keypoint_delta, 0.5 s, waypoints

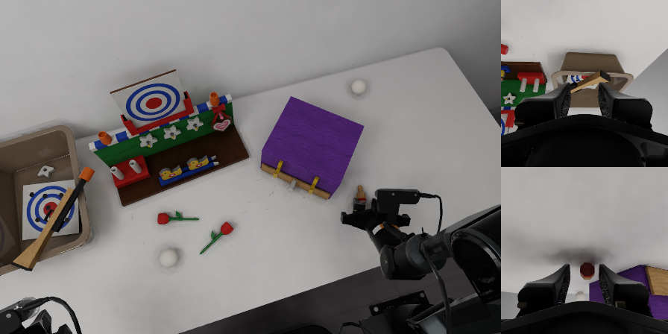R 275 744 218, 3 72 69, -100 1 4, 38. L -343 558 -34, -31 78 55, -89 -3 -46, 32. Camera 767, 0 92 39, 100 0 0

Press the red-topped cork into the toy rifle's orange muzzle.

R498508513504497502495496503 L500500500500500500500500500
